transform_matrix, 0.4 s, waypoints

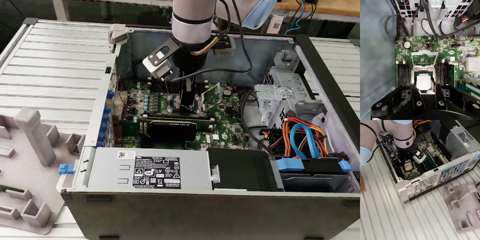R 327 -50 37, 0 0 -100, 100 0 0, 44. Camera 810 -105 492, -67 7 -73, 2 100 8
matrix: 0.002 1.000 -0.002 0.327 1.000 -0.002 0.001 -0.050 0.001 -0.002 -1.000 0.037; gripper: 0.044

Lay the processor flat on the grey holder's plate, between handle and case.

matrix: 0.002 1.000 -0.003 0.327 1.000 -0.002 0.000 -0.050 0.000 -0.003 -1.000 0.069; gripper: 0.038
